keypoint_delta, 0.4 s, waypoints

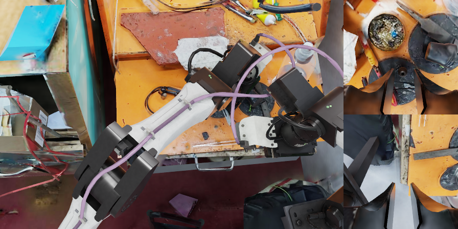R 254 886 206, -19 98 -2, -8 0 100, 24. L 140 945 345, 38 84 40, 73 0 -68, 31. Camera 969, 0 96 30, 100 0 0

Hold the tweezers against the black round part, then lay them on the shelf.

R500500500500500505500500496 L489450495495502502501502495
